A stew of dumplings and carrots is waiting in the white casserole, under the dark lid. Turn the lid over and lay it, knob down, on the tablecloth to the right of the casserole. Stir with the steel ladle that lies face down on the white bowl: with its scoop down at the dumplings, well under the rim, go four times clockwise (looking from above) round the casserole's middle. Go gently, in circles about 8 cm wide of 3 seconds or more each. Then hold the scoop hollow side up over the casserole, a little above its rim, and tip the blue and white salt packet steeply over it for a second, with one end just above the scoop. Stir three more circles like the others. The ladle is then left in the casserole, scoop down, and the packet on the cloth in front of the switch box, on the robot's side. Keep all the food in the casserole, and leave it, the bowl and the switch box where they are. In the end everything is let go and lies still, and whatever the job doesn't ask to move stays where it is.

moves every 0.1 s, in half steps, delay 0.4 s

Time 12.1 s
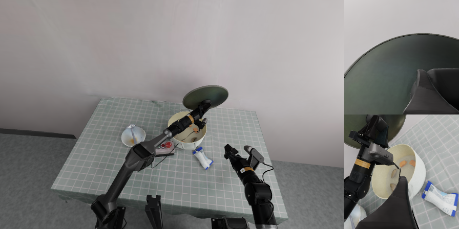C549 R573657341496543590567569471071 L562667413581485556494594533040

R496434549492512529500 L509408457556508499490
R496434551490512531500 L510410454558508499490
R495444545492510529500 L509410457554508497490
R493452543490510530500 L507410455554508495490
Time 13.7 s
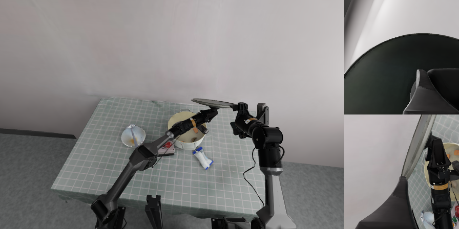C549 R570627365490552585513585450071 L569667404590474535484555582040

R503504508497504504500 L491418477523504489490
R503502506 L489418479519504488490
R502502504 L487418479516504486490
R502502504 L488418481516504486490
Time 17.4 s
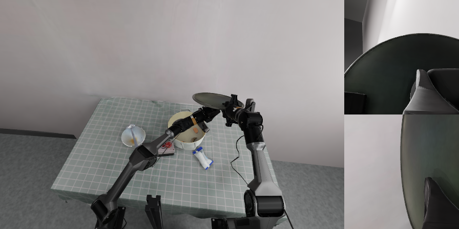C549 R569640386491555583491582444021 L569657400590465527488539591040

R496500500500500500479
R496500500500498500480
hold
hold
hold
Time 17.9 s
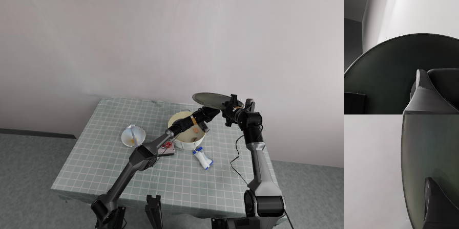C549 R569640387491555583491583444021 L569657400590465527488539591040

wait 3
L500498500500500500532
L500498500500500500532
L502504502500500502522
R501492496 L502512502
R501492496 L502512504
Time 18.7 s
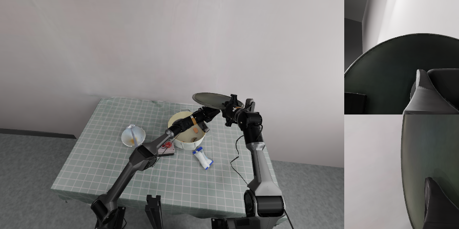C549 R569640387491555583491582444021 L569657400590465527488539591048

R501492496 L502512504
R501492496 L502512502
R502494498 L502510502
R502494498 L502510502
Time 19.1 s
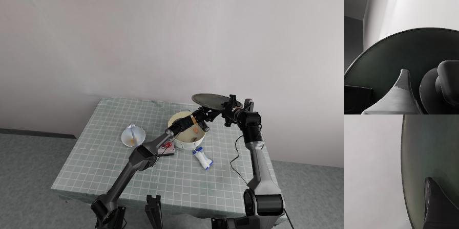C549 R569641387490556582492582443021 L569655400590464526489539591070

R502494498 L502518502497500504500
R502494498 L502522500493500507500
R502494498 L495538495485500512500
R502492500 L493550489478500519500
R502488502 L482560484471498526500
R504482503508502499490 L471566481467494530500
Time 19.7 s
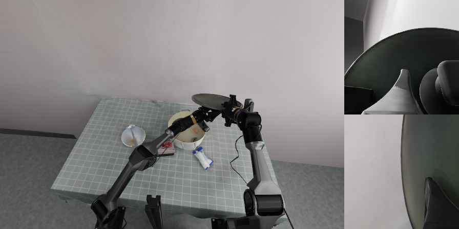C549 R569641387490557582492582443021 L569656400590465526488539591070

R507480505510504499490 L458568483466488536500
R507478507510504499490 L448572486464484539500
R509484509510504499490 L434578490465480541500
R511492509510504497490 L424582491463476541500
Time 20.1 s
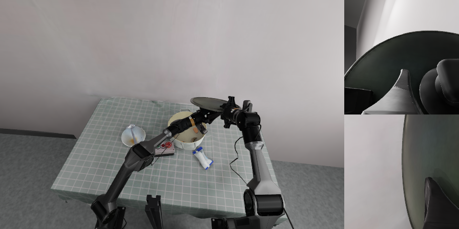C549 R567644386488560579491579439021 L565659396593477530484547587070

R509496507508502497490 L442578501470480534500
R515514506508504497490 L434584506472478532500
R523528509510506497490 L424590503472474534500
R523526509509506495490 L426588503472474532500
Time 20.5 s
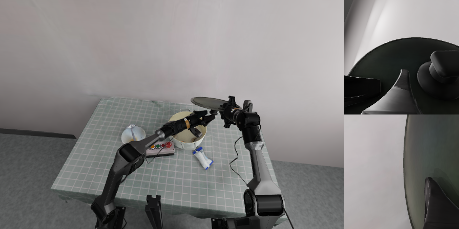C549 R568643387490557581491581442021 L556660391592496538470553579070

R529534508513508492490 L420584502473472529500
R533540508517510490490 L413582497473470529500
R535540510517510492490 L415582494473470529500
R537544509517510492490 L410582493473468529500
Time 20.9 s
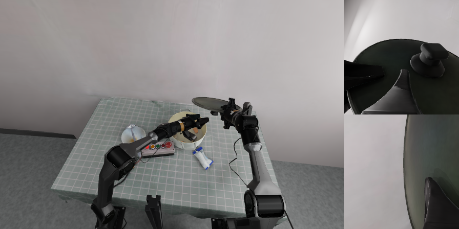C549 R571649388493556582490582443021 L547663388588511546456555571070

R537544509519510492490 L406582489475468529500
R537542509519508492490 L406582485475468529500
R537540507521508493490 L405582482477466527500
R539538507521506493490 L405582478477466527500
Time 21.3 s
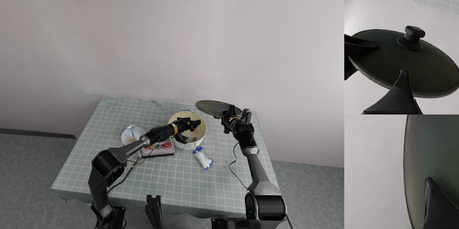C549 R576660390499552585491585448021 L535666385580523555443555560070

R539542509521506491490 L404582474477466527500
R541544509519504492490 L406582469477466527500
R541546509517504494490 L405584467479466527500
R541548507518502496490 L405584465479466527500
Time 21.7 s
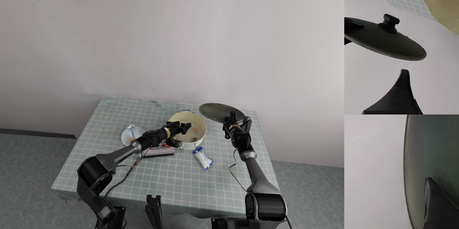C549 R582670390505545589491589455021 L521669381569534564430553547070

R527526507514500496490 L429574479483474522500
R527524505514498496490 L429574479483476522471
R533528504516500496490 L422578471481474525471
R539538505518500496490 L409584465479470527485
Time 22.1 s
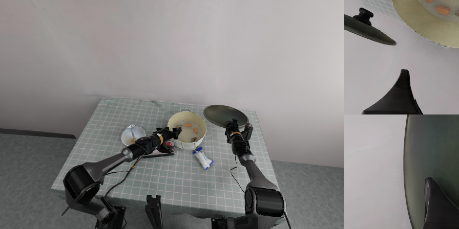C549 R589681391510539592493592462021 L508673375556543571419549533070

R529528505514500498490 L426576475483476524500
R526532501512500497490 L424578475483474524500
R528536501514498496490 L420580470481472525500
R534544500515498494490 L409586463479468527500
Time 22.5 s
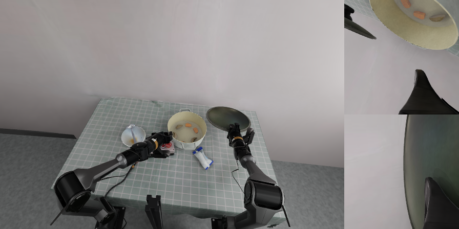C549 R594688391511533594494594467021 L499677370546549574414545523042

R532546498515498494490 L401590464478466531500
R526546495515496494490 L399590464478464531500
R520538496513496494490 L405586467479466529500
R512524497512496497490 L412582475481466529500
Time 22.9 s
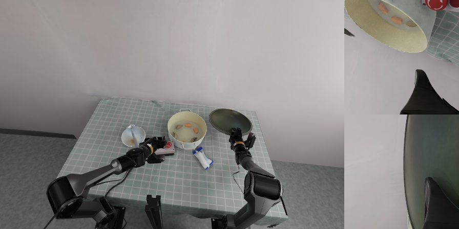C549 R600696391511529595495596472021 L490682366534556576409539512042

R506512499510496497490 L423574479483468526500
R502504500510498497490 L431568482485472524500
R502502500508498497490 L438564486487476524500
R502500498506498497490 L446560487489480522500
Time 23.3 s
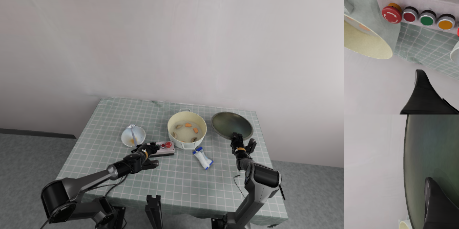C549 R603705390510524596496597476021 L479689361517563575405531496042

L452556490489482522500
R502496498 L455554492489484522500
R500494500 L455554493491484523500
R500494500 L453554492491484523500
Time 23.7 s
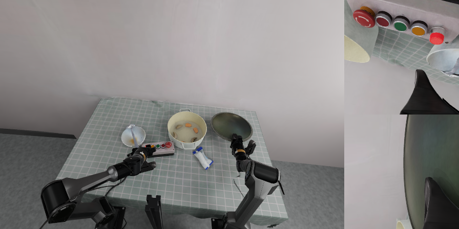C549 R603707390509522597497598478021 L473693360507566574405527485042

R502496500 L453552492491484523500
L455550492491484521500
L459546493490488519500
L463542493492490519500
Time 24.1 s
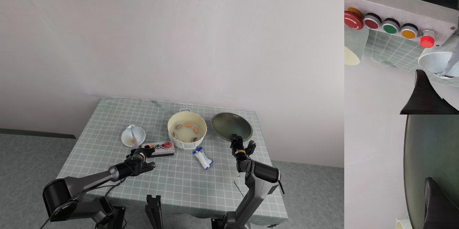C549 R603707390509521597497598479021 L471696360502568574405524481042

L465540492492490519500
L465540492492492519500
L465538492492492519500
L465538492492492519500
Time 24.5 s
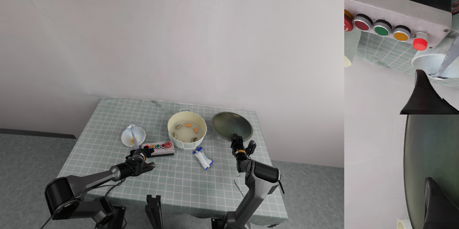C549 R604707390509520598498598480021 L469697360499568573405523478042

L471530494494492515500
L481516496497494508500
L492506497
L496502499
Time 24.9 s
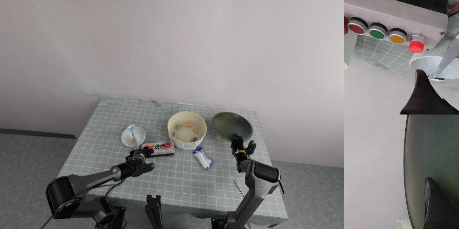C549 R604707390509520598498598480021 L467700360495569572405518476042

hold
hold
hold
hold
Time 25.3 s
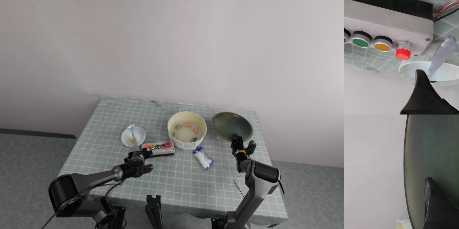C549 R604707390509520598498598480021 L465702359491570571405514473042

R500504498 L497506504498500502500
R500506498 L493512509496498502500
R502516498 L488524520493494507500
R504522498500500498490 L487532528491492509500
R505528495 L488536536489490509500
R505530495 L491538541489488509500
R503524496 L494532537491492507500
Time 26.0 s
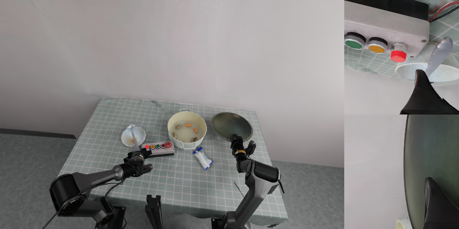C549 R604708389509520598498598480021 L463704360486571569405511470042

R502520498 L497526529495494505500
R500512498 L502514520
R500508498 L508504513
R500504500502500498514 L509498511500502496490
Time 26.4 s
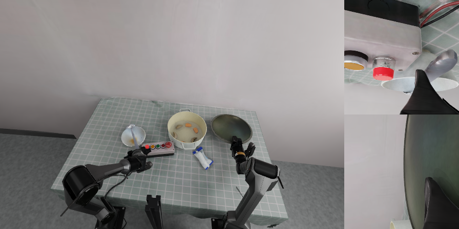C549 R605713389509521597499598479021 L459711365475574562408501462042

L511496509501502496490
R502504498500502500508 L511496507501502496464
R501532492486502504500 L511496505501500496468
R501554488478504505500 L509496505500502496482
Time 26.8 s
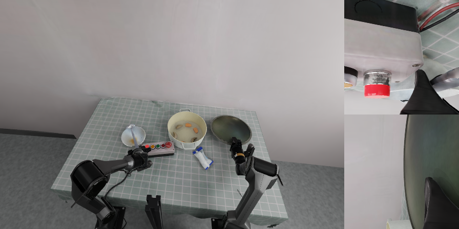C549 R604714389508519598499598481022 L458714367473575560408498461037

R501556488476502505500 L509496505500502496482
R501552488478502505500 L506496503500502498482
R499544490482502504500 L504498501
R499530494488500501507 L502498502
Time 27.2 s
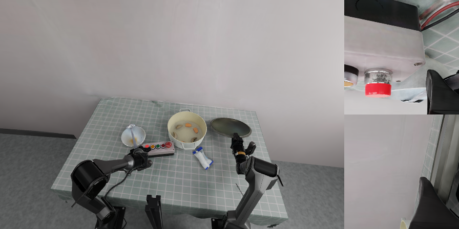C549 R605707390508509599501600491032 L459714367473575561408499461020

R498512498496500500507 L500496500502500498490
R500502500500500500511 L500484500505500495490
R498496500502500500507 L500472502509500493490
R498490502504500500510 L502454502512496486490
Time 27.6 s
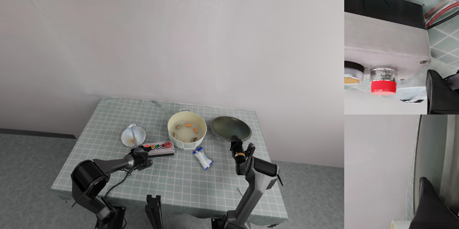C549 R605713389509518598500598482034 L459713368474575561408500461020

R500490502504500500508 L500440502514494484490
R498492502504500500511 L504432501513490476490
R498492502502500500508 L508428503512486470490
R498494500500500500525 L515432504508480465490
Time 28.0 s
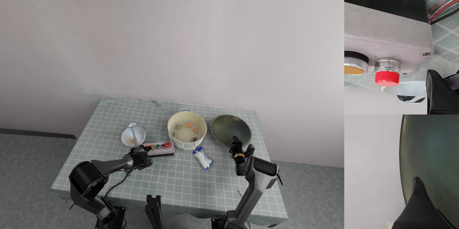C549 R605715388509520598499598480048 L460710368477574563408504461020

R500496498498500500522 L519436504503476461490
R499498494496500500515 L525436505499476458490
R499502488492500501506 L529436505499476456490
R497506474488498501500 L537436507499478456490
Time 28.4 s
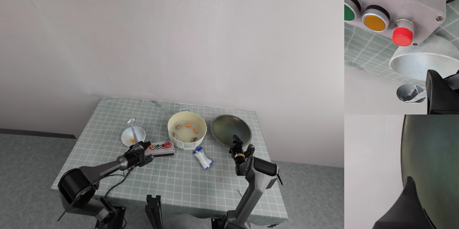C549 R605714389509519598499598481070 L463699369485573567413522456020

R495508462486498502500 L541436507497480456490
R496510448484498502500 L544434511496480454490
R494510438484498502500 L546434510496482454490
R492508436486498498500 L548432512496482454490
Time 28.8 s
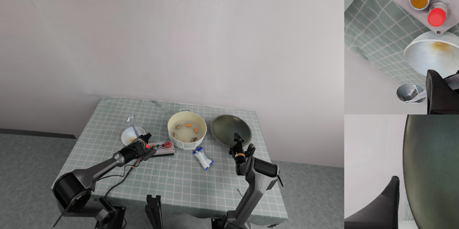C549 R605713387510520597499598480085 L469690370495576565427542446020

R490506439485496494500 L550432514496482454490
R486502449482494484500 L550434516494482454490
R483500460481490474500 L553436518494482452490
R476502471478486466500 L553434518494482452490
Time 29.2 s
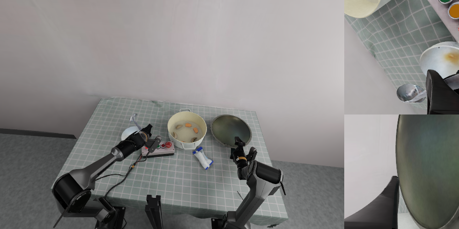C549 R604713378509527596499596473085 L476678372508577564446557438020

R469504480477482461500 L551434518494482452490
R458508487477476459500 L549434520494480452490
R452510490477474459500 L549436520494480450490
R449512492477474461500 L547438520492480451490
